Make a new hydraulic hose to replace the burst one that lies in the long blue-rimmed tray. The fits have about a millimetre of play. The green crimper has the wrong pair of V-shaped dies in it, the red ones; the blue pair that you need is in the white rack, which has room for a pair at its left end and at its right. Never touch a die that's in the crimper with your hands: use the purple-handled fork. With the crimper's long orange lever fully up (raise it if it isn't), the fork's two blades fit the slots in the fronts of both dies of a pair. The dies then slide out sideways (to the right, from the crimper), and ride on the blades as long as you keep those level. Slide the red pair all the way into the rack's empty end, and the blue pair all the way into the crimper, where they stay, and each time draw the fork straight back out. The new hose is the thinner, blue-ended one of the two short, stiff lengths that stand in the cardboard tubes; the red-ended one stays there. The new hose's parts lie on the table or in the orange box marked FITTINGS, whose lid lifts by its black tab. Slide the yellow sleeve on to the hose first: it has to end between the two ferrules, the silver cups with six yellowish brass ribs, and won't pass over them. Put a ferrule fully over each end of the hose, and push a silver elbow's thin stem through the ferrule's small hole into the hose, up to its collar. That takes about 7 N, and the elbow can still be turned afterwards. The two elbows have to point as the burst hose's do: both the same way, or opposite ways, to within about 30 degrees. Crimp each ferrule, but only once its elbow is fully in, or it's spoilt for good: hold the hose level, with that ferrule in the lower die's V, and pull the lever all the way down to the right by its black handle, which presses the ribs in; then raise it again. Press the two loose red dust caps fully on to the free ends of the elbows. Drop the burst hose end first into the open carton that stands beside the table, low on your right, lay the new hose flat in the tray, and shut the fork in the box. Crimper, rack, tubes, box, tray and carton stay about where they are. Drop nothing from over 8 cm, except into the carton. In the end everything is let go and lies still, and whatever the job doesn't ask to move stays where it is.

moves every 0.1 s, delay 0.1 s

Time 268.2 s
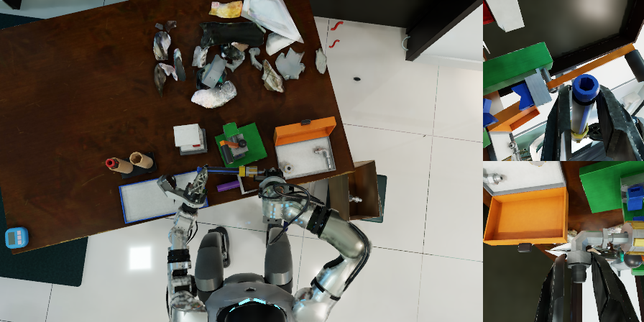C584 R527753268506586550400504504019e564704225 L481755270538458582495410457017e463763188

R496500500
R492500501500499501490
R490500502500498501490
R490499503500498502490
R493499502
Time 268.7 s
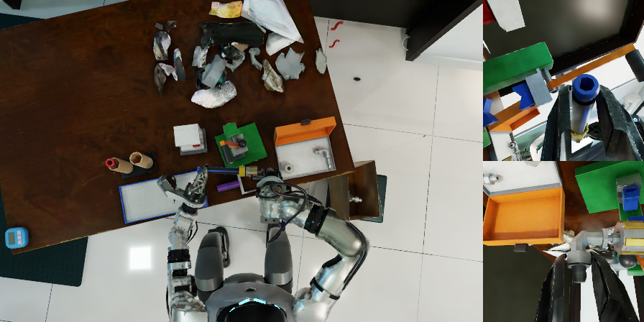C584 R525753268506586550400504504019e563704226 L481755270538458583496410457017e463763188

R492499501500498502490
R490499501500497502490
R489499501500497502490
R488499501500497503490
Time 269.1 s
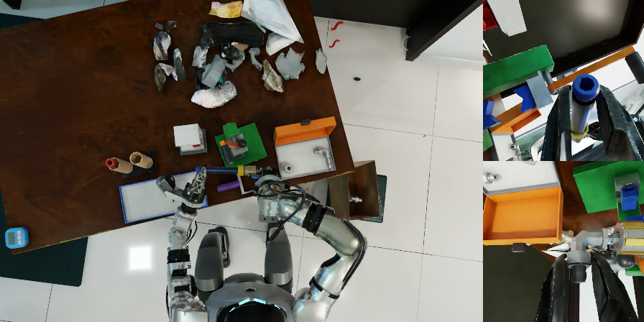C584 R524753269506587550400505503019e562704226 L480755270537459583496410457018e463763188

R488498501501497503490
R487498501501497504490 L502500500
R487498501501496504490 L503500499
R486498501501496504490 L503500499
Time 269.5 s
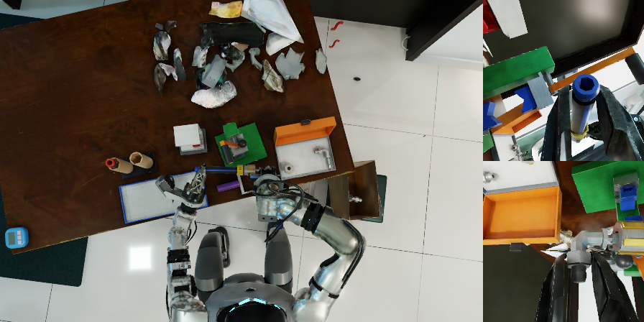C584 R523753269505587550400505503019e561704226 L480755270537459583497410457018e463763187

R486498501500496504490 L503499500
R486498500500496504490 L503499500
R486498500500496505490 L504499499
R485497501501496505490 L504499499
